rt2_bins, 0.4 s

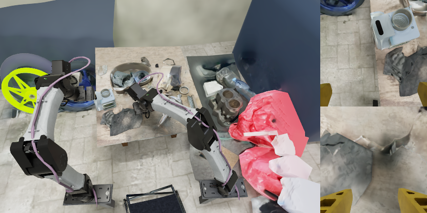R 395 59 103, 43 14 -89, 29 -96 -1, 48. L 386 343 235, 45 4 -89, 8 -100 0, 90. Camera -130 0 903, 56 -3 -83, -4 -100 1

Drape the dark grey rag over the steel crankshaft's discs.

0 129 133 116 128 130 127 127 128 128 128 128 128 128 8
